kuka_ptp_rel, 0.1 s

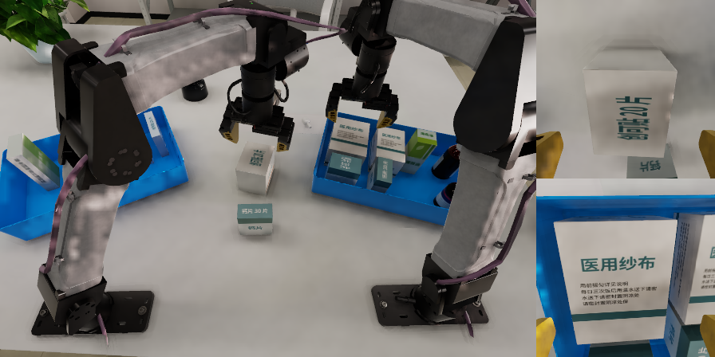R joints 15 116 105 -78 5 32, 379 -226 123, 3 -9 -100, -30 -95 7, 93. L joints -45 128 125 -86 -3 -31, 310 10 125, 3 3 -100, -24 -97 -4, 89. Camera -82 -1 540, 58 -2 -82, -2 -100 1

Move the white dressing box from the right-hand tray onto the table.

R: PTP_REL {A1 0.21, A2 0.37, A3 0.17, A4 -0.09, A5 0.10, A6 0.33}
R: GRIP(94.3)
L: PTP_REL {A1 0.14, A2 0.48, A3 0.45, A4 0.10, A5 0.03, A6 0.13}
L: GRIP(90.1)
